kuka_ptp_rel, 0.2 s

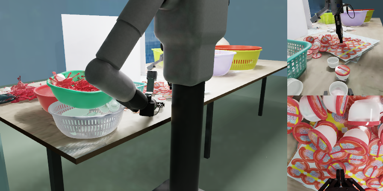R joints 85 64 -121 -84 106 62 -7, 330 -376 34, -18 4 -98, 23 -97 -8, 0. L joints -13 35 89 -91 -21 -18 14, 229 -97 15, 45 -85 -28, -89 -46 -1, 47. Camera -521 867 384, 63 -73 -26, -76 -65 0

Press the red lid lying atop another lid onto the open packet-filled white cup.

R: PTP_REL {A1 -0.04, A2 -0.04, A3 0.03, A4 0.10, A5 -0.04, A6 0.06, A7 0.15}
L: GRIP(42.3)
